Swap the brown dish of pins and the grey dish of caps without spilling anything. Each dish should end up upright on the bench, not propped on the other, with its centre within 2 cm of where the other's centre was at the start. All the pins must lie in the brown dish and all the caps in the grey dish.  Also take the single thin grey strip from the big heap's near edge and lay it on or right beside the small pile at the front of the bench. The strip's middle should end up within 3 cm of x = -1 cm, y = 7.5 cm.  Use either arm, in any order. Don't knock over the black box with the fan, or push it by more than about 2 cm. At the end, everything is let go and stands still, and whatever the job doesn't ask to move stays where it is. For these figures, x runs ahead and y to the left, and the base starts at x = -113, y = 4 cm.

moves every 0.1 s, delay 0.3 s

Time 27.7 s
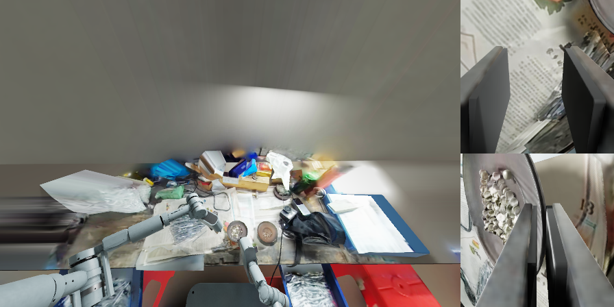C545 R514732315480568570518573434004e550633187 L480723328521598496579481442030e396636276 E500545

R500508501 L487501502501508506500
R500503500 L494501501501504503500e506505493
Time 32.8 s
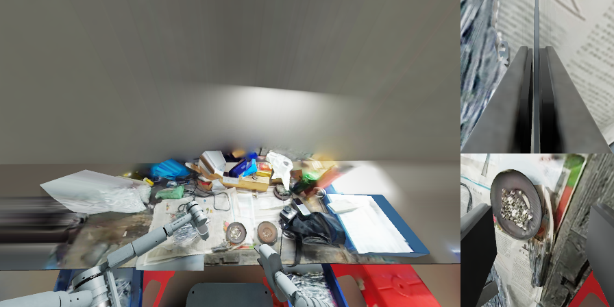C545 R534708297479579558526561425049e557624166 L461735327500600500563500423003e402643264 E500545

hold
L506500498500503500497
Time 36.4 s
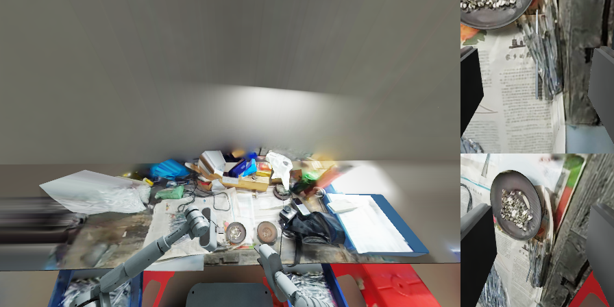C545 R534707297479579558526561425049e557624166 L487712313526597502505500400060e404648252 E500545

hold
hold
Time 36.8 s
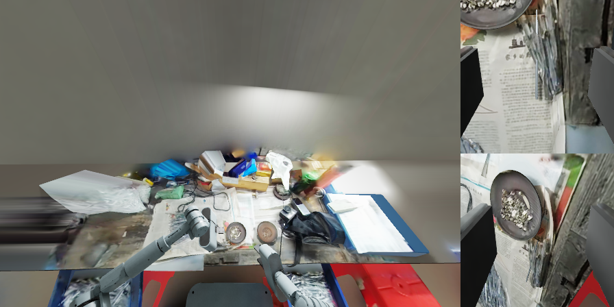C545 R534707297479579558526561425049e557624166 L487712313526596502505500400060e404648252 E500545

hold
hold
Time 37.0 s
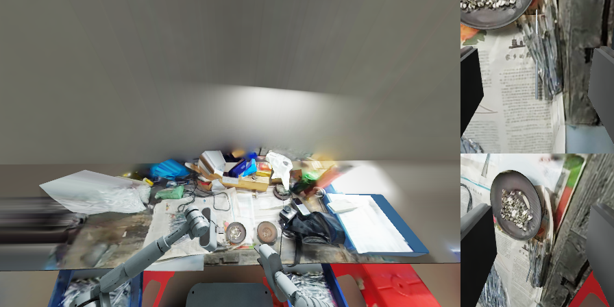C545 R534707297479579558526561425049e557624166 L487712313526596502505500400060e404648252 E500545

done
